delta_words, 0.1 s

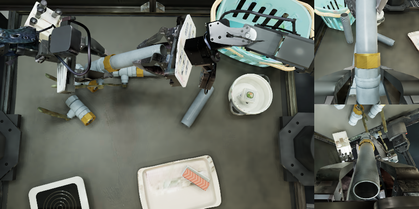R -28 492 177, -85 53 0, -20 -33 -92, 33. L -104 554 177, 84 55 -1, -1 -1 -100, 36. Camera 734, 2 99 15, 100 -2 0

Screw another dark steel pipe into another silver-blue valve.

R right 1 down 7 away 1 tipnear 3 cw 2 tipright 1 close 33 L left 1 down 2 away 1 tipaway 0 close 36
